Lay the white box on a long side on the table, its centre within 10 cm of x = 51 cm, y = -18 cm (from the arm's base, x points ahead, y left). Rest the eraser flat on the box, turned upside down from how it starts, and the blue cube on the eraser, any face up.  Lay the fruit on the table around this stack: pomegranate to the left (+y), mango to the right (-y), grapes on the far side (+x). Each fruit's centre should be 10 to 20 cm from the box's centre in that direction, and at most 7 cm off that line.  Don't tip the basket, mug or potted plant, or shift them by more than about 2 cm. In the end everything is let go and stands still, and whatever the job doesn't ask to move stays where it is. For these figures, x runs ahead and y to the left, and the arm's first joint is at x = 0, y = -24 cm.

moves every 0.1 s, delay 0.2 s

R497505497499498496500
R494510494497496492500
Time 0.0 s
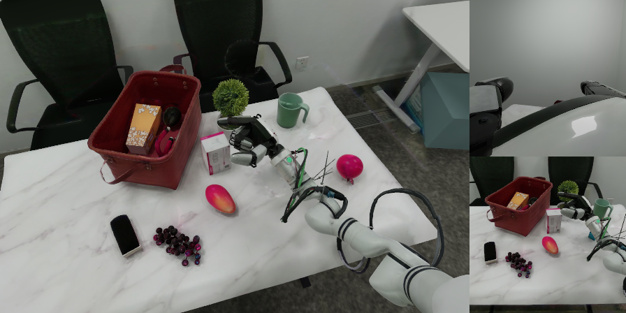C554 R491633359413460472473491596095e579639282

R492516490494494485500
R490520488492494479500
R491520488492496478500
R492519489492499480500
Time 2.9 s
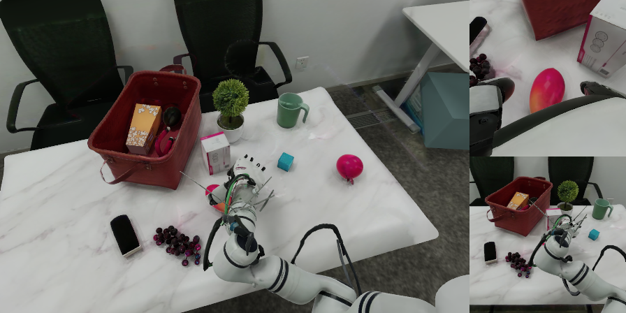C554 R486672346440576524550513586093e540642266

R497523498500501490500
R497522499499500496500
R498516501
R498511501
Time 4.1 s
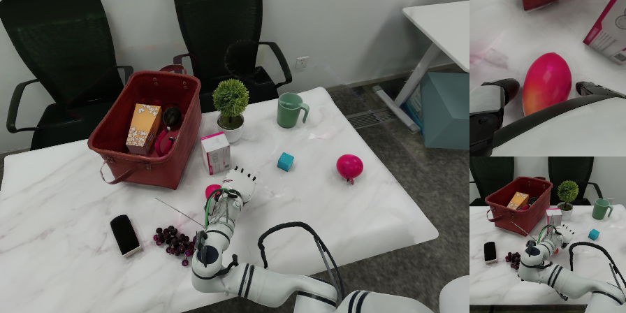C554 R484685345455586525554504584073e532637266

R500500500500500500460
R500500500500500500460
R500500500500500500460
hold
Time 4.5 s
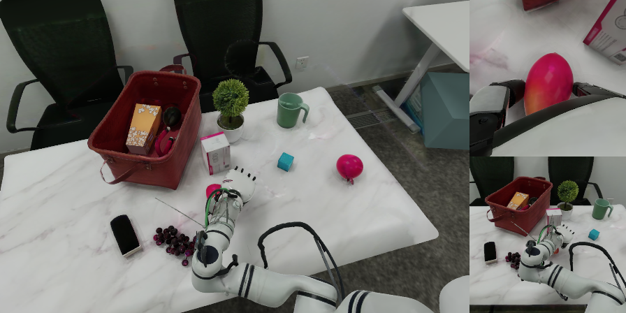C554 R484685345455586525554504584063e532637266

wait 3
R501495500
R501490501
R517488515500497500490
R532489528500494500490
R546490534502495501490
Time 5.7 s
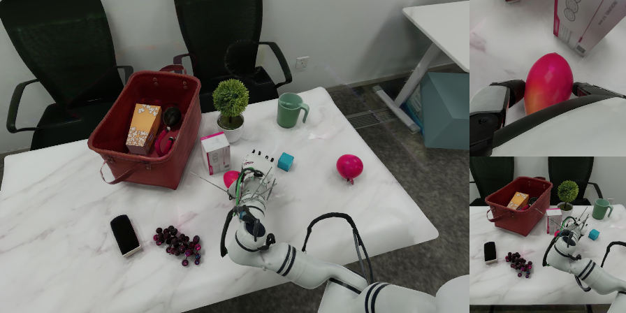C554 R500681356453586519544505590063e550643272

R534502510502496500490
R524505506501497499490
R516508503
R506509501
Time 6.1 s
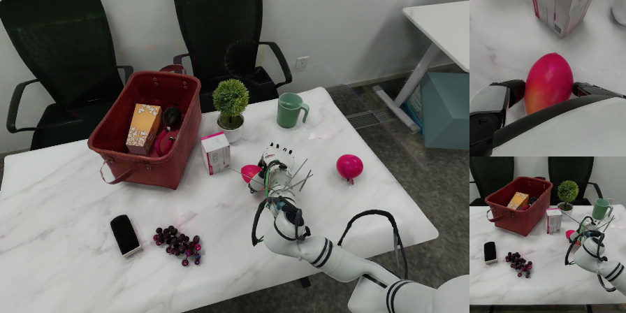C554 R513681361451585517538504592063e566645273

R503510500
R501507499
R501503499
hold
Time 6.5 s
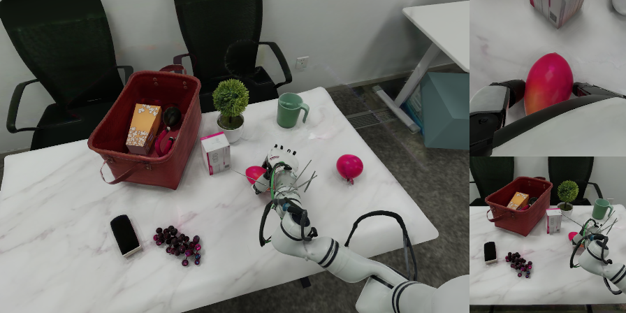C554 R516685362451586516537503593062e569645273

hold
R500499500500500501531
R500499500500500501531
R500499500500500500523
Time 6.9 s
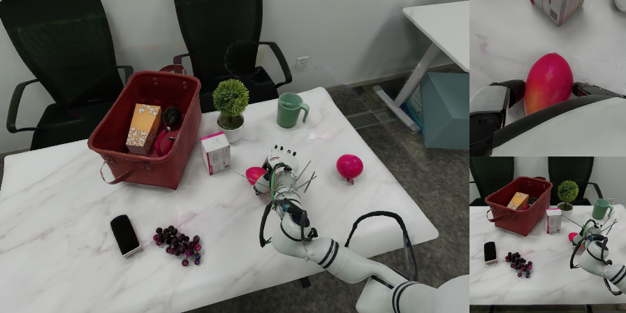C554 R516685361451586516537504593063e569645273

R500500500500500500514
R500500500500500500509
R500500500500500500507
R500500500500500500505
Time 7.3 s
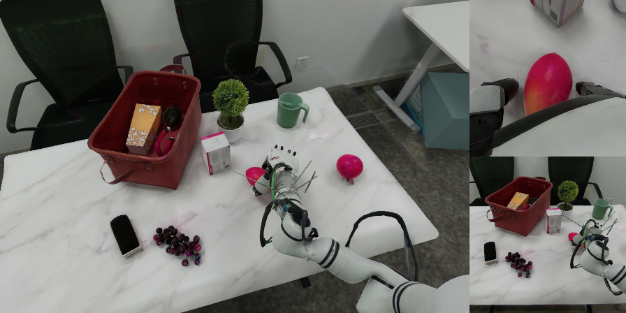C554 R516685361451586516537504593082e570645273

hold
hold
R502488500
R504475501
R497458509503497496500
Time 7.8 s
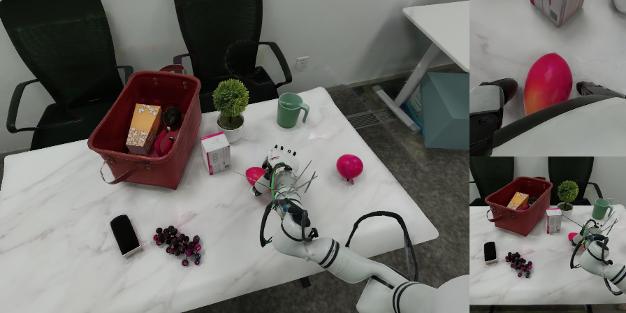C554 R516685361451586516537504593083e569645273

R490450514505493492500
R473445521507488488500
R464446526508484483500
R456452526507482481500
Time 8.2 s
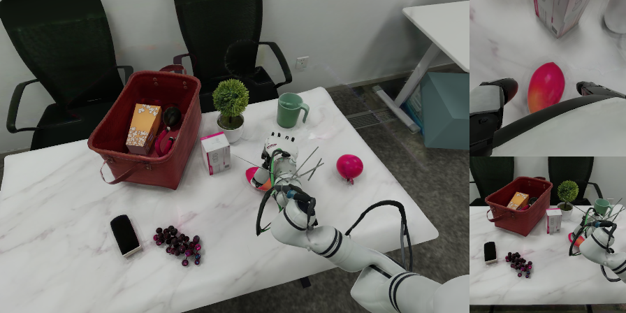C554 R514670364460591514529498596084e566641280

R454458524506481481500
R455467520504481483500
R458473518504483484500
R468483514503487487500
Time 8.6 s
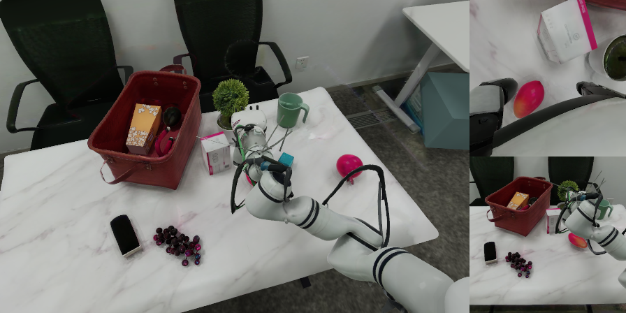C554 R498655372484598513499487599084e555631293

R474489509501490491500
R488494505500496495500
R495496502
hold
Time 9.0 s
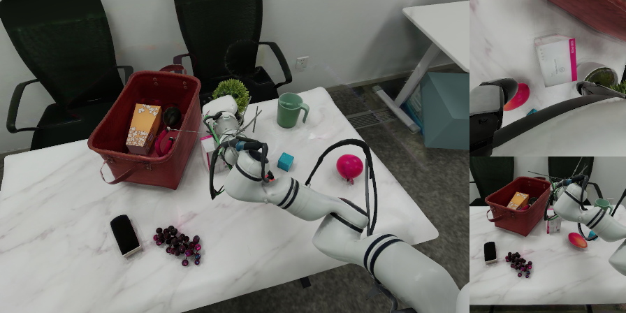C554 R487650376499599514479486597084e547622298

hold
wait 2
R493500502500496497500
R485501503500493493500
R477506505500490490500
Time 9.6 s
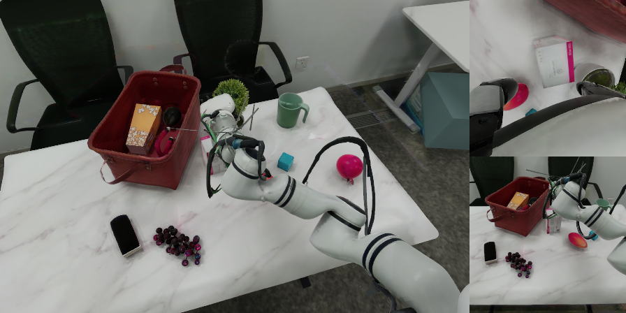C554 R486650376501599514478487597084e545621298

R473512506499489488500
R481520505499492491500
R488523504500496495500
R496525502500498498500
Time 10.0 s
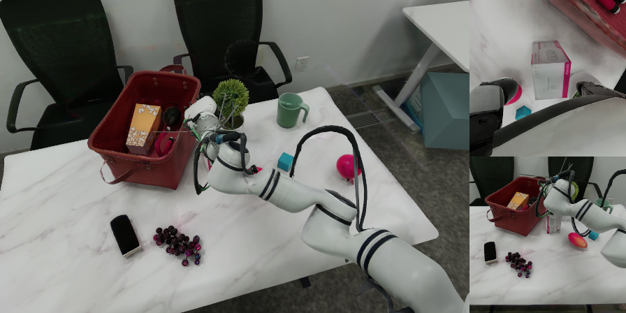C554 R478654378513598514464492593084e540616299

R498523500
R501517500
R501513500
R500507500
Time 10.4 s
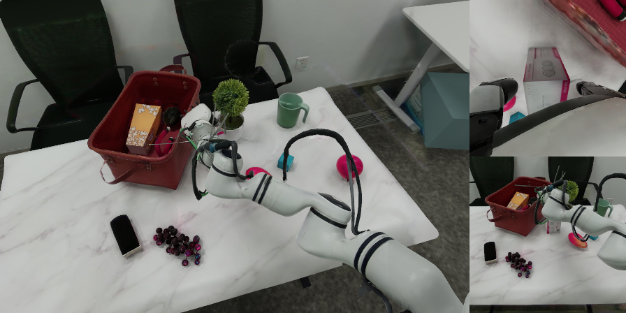C554 R476662379515598515461492592084e538617297

R499503499
hold
hold
hold
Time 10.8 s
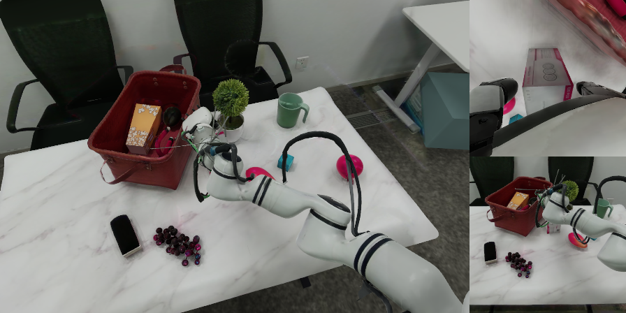C554 R476665379516598514461493592084e538617297

hold
R500501500500500500460
R500501500500500500460
R500500500500500500460
R500500500500500500460
R500500500500500500460
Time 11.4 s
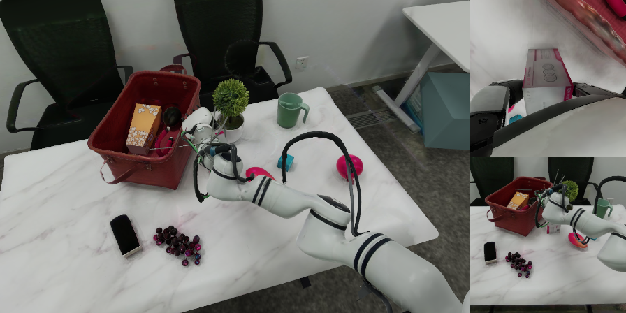C554 R476665379516598514461493592059e538617297

R500500500500500500460
R500500500500500500460
hold
hold
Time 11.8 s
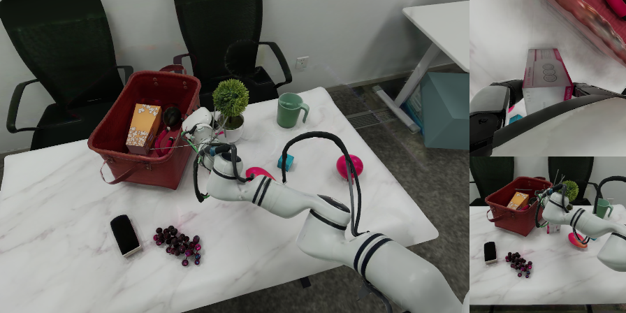C554 R476665379516598514461493592058e538618297

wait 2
R501495499
R501489499499500502490
R506487495496500511490
R512487492494500519490
R521491489494501523490
R523494486494502525490
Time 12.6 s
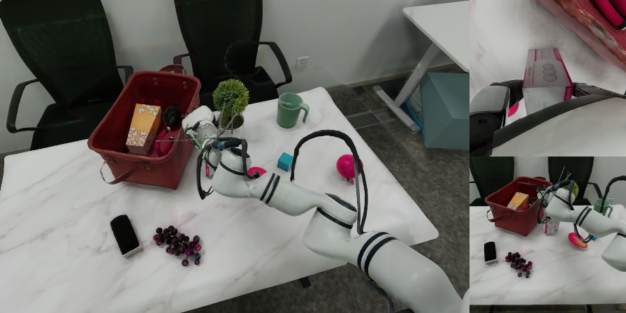C554 R475661376504599509461493592058e544620298

R523497482495502526490
R522498480496502526490
R522502476496503526490
R522503474497504526490
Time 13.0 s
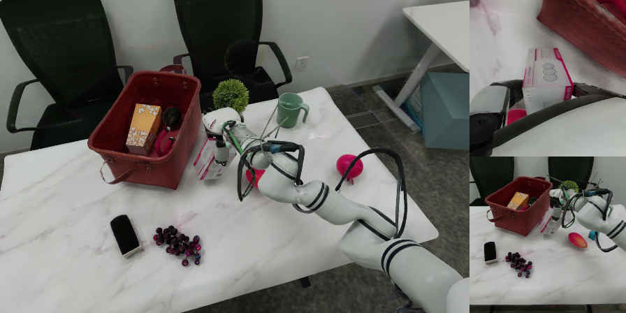C554 R482657370466594501468488594058e564630294

R520507469497505525490
R518509466497506525490
R515511462496508526490
R514512461495510526490
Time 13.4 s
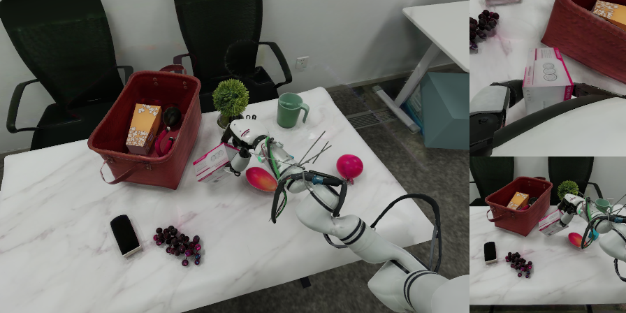C554 R490655362433574503482480596058e577642274

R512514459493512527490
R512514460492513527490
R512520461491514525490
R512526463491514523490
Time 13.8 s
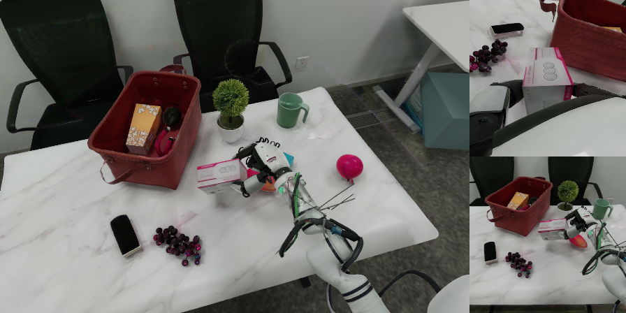C554 R497658349412546512504482598058e567649241

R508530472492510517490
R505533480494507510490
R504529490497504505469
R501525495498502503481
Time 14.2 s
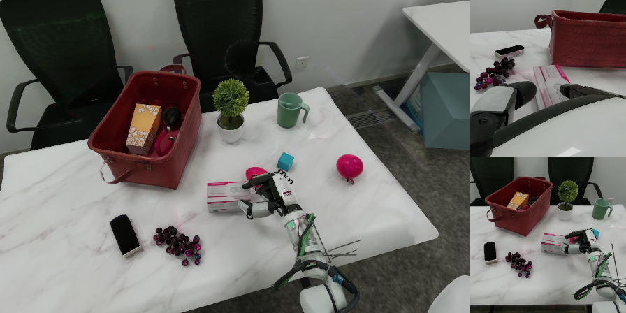C554 R502668337406523524523496597027e551642222

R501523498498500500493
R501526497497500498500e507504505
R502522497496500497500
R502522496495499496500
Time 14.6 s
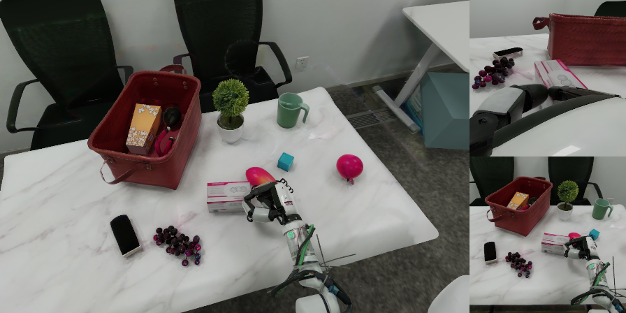C554 R502672336405516527527495596000e549642223

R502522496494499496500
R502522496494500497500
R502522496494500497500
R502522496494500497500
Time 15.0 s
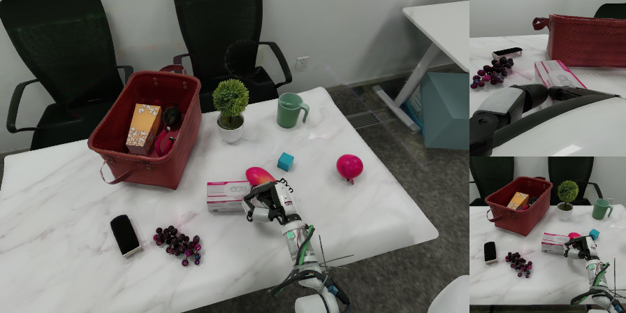C554 R502672336405516527526494596000e551642224

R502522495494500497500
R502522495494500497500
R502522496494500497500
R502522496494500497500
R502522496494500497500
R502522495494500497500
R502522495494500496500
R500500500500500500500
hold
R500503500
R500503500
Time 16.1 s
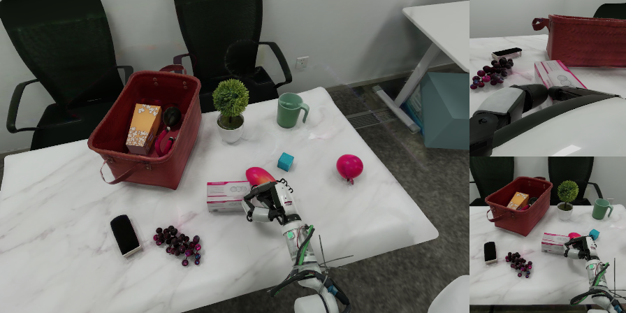C554 R502672336405516527527494596000e550642223

R506494497499500499540
R512484494499500499540
R506486500499500490540
R496493507498500480540
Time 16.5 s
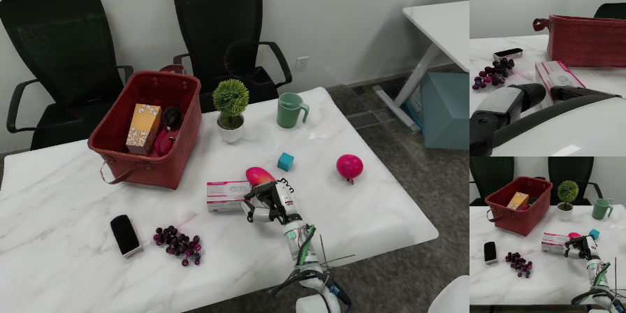C554 R503670335405516527526495596012e550642222

R488495511497500475540
R485495513497499473540
R485495512496497475539
R486496511496496477529
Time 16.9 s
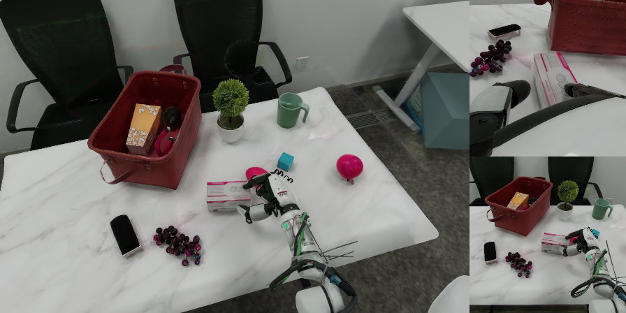C554 R501669337415547525522489597054e548640220

R490498509497497482519
R492498507498497487511
R496499504499498493508
R500498502500500498506
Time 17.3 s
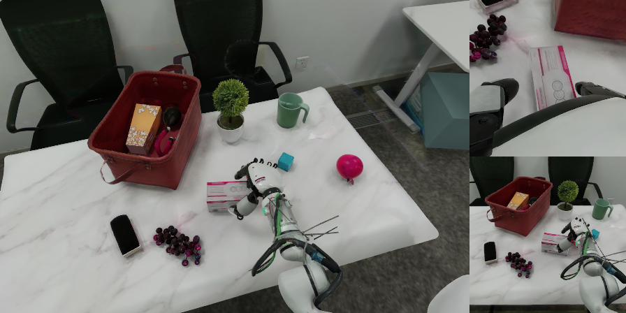C554 R496669341433572518513488598081e544641226

R502500501500501500505
hold
hold
hold
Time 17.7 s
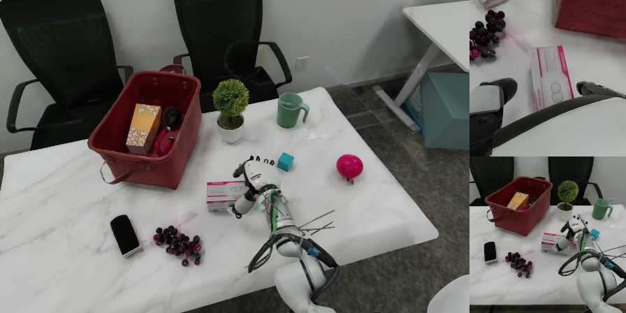C554 R496669341435574517512488599084e543642228

hold
R498500501499498494500
R496501503498497488500
R493500506497495481500
R491502506496494477500
R490503506495494477500e490504543
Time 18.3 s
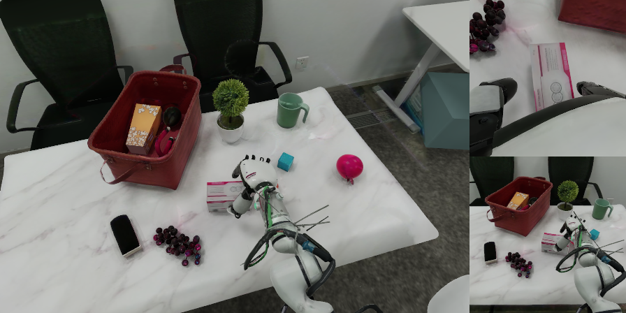C554 R495670342446583513507489599084e542642232

R491505506494494477500e489500546
R497512506496496484500
R497516505498499494500
R499517501
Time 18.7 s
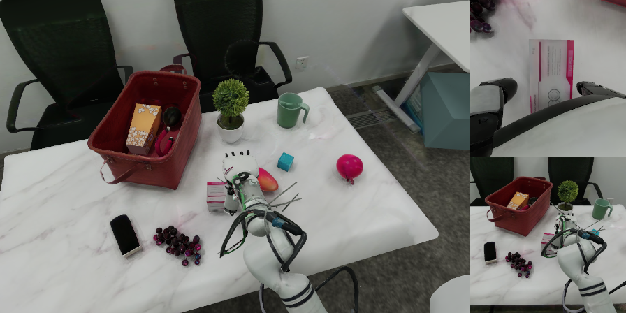C554 R492673343474597503496496600084e538643245

R499513500
R499507500e508504504
R501504500e507504504
R503502501
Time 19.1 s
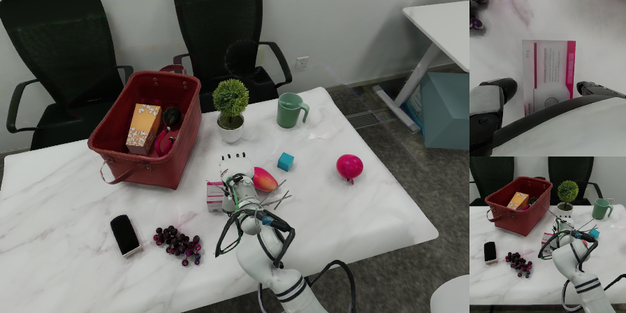C554 R491678344477597502496497600084e538643248

R502501500
hold
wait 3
R500500500500500500460
R500500500500500500460
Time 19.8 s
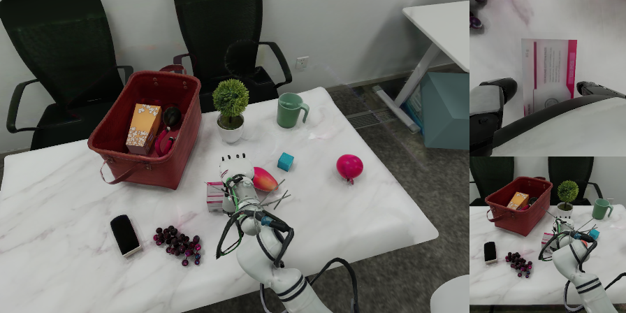C554 R491679344478597502495497600084e539644249

R500500500500500500460
R500500500500500500460
R500500500501500500460
R500500500501500500460
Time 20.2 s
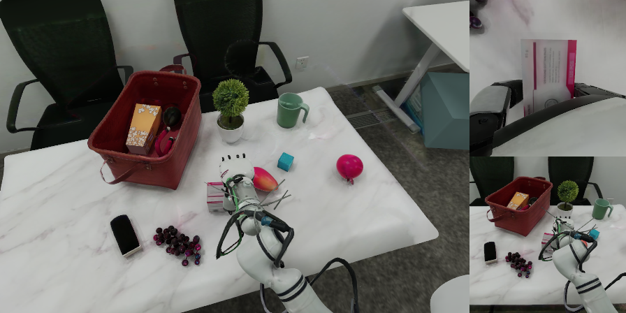C554 R491679344478597502495497600055e539644249

R499500500500499500460
hold
hold
hold
